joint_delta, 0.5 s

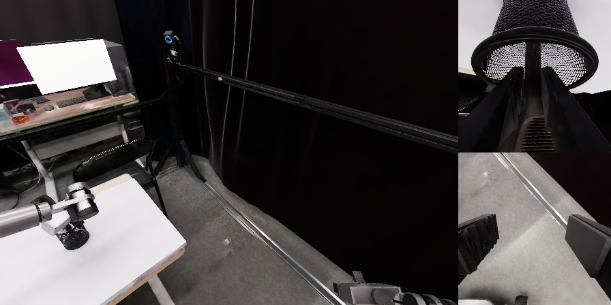R joints 118 -91 -59 -79 12 52 -10, 608 -395 -77, 50 2 -86, 1 -100 -2, 72. L joints 19 48 -31 -63 -32 86 64, 744 601 101, 22 60 -77, -94 35 0, 18. Base. Camera 251 4 743, 82 1 -57, 1 -100 -1

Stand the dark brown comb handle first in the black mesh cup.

L500504501506500500499511
